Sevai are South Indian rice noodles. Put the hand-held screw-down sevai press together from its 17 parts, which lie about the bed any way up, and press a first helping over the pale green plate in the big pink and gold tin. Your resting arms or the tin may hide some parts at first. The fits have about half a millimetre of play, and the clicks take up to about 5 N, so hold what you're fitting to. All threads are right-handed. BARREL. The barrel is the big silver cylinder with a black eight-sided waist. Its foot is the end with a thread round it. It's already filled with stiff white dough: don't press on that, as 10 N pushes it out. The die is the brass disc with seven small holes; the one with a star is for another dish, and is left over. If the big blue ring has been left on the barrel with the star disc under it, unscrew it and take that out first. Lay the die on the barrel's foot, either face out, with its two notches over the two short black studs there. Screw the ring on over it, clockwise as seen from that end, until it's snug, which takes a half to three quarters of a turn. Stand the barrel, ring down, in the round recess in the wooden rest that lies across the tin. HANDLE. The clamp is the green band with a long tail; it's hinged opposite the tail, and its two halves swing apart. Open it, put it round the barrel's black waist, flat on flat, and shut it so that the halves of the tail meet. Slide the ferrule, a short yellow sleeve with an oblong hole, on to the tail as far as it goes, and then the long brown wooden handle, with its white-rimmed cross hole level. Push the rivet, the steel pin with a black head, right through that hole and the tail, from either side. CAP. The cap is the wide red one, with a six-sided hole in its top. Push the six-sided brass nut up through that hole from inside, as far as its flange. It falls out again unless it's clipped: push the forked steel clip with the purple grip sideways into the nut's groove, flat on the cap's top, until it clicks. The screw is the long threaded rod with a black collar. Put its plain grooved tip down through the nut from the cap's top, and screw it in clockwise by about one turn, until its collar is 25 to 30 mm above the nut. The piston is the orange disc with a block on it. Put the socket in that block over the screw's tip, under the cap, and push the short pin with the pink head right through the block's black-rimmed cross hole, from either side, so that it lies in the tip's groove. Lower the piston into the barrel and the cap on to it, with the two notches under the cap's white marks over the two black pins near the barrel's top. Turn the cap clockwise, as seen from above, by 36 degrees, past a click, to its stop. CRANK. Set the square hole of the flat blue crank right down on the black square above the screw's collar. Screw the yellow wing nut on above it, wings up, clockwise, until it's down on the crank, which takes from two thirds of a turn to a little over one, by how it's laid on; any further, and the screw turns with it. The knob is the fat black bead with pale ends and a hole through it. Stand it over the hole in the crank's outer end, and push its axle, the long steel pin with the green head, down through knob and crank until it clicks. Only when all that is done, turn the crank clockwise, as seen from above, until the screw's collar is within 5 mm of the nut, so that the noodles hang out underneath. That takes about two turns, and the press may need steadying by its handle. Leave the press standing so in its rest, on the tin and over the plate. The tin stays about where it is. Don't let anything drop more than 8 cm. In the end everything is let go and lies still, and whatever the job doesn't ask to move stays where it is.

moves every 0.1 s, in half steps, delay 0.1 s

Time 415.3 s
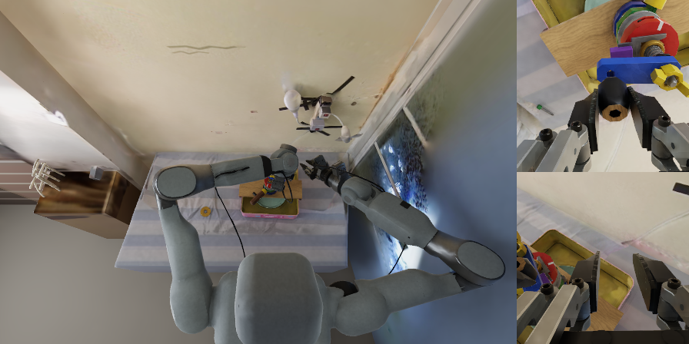C564 R545743376458561567584500554031e640676261 L523754364509595529406499535024e435654313

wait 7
L500502496498508500490
L500506494498518500490
L500510494498514500490
L500516494498506500490
L500514494
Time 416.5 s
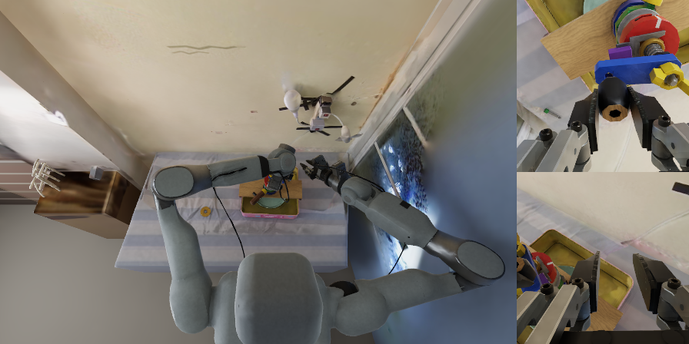C564 R545743376458561567584500554031e640676261 L523755364512595528410499543024e434655314

L498508496
Le494510504
Le494510504
hold
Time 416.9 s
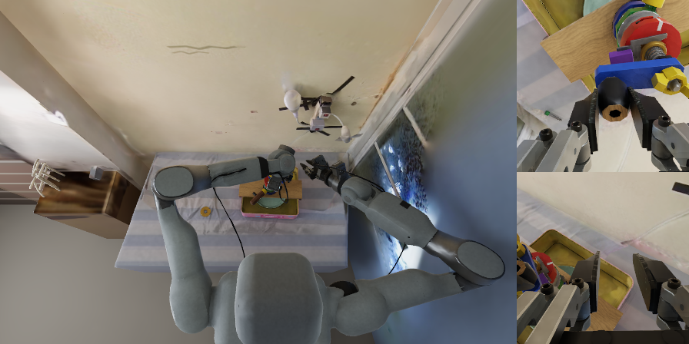C564 R545743376458561567584500554031e640676261 L522757364512595527410499543024e433657314

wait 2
L500502498
L500504498
L500504500
L500506500
L500504500
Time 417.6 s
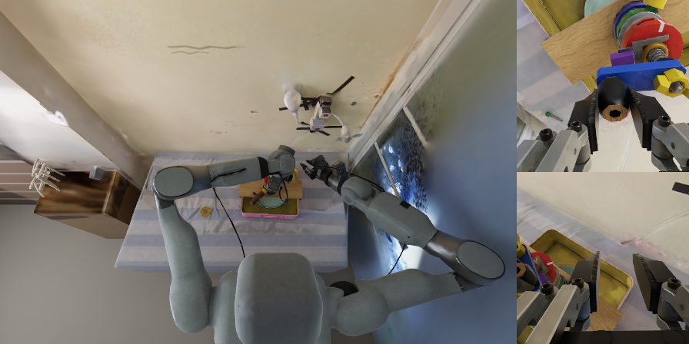C564 R545743376458561567584500554031e640676261 L522757363512596527410499543024e433658314

hold
hold
hold
R500500500500500500512 L500502500500502500516
R500498500500500500512 L500500500500502500516
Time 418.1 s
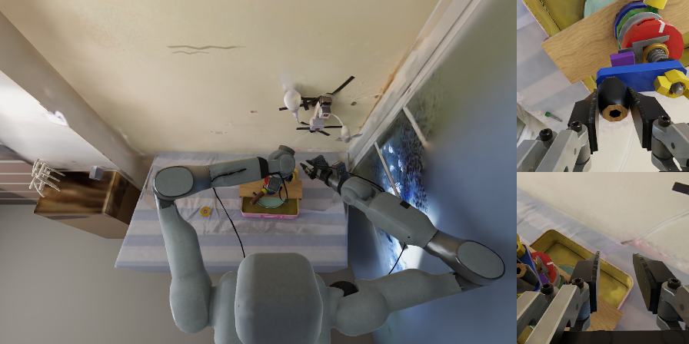C564 R545743376458561567584500554034e640676261 L523757364512595527410499544025e433658315

R500500500500500500509 L500500498498500500513
hold
hold
hold
